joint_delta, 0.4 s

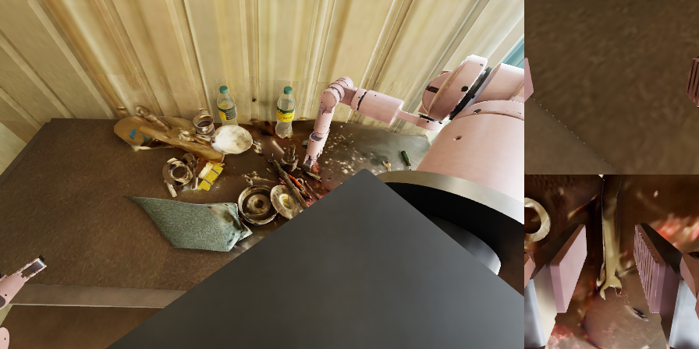R joints -89 41 87 -88 58 85 -3, 400 -526 47, 0 0 -100, 30 -95 0, 29. L joints -82 -99 94 -100 18 43 -27, 585 435 97, 76 -1 -65, 2 -100 4, 81. Torso joints 189. Base. Head -35 54. Camera 52 -36 791, 47 -33 -82, -58 -81 0

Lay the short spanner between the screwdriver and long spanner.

R501509496514494486491501
